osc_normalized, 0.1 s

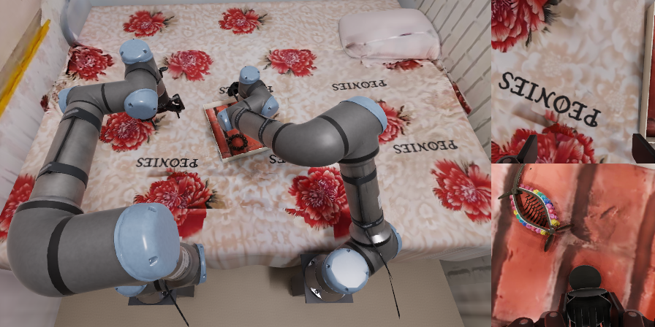R 684 -19 36, 11 7 -99, 54 -84 0, 41. L 504 261 268, 9 3 -100, 37 -93 0, 87. Camera -85 -23 999, 49 0 -87, -1 -100 -1

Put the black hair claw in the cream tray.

[0.000, 0.000, -0.007, 0.000, 0.000, 0.000, 0.97, 0.000, 0.000, 0.000, 0.000, 0.000, 0.000, -1.00]
